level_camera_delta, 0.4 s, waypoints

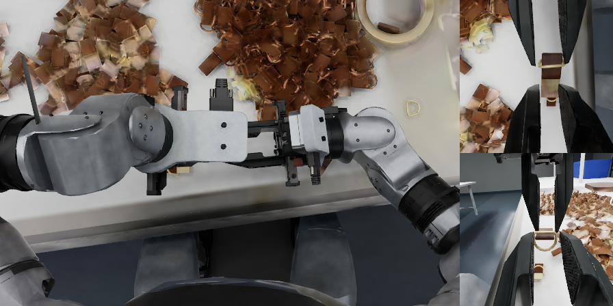R -25 615 54, -99 -11 -8, -9 6 99, 19. L -56 610 53, 30 96 -1, 0 -1 -100, 14. Camera 715, -3 100 8, 100 3 0

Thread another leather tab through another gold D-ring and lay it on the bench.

R491502499503508499481 L500500500500500500486
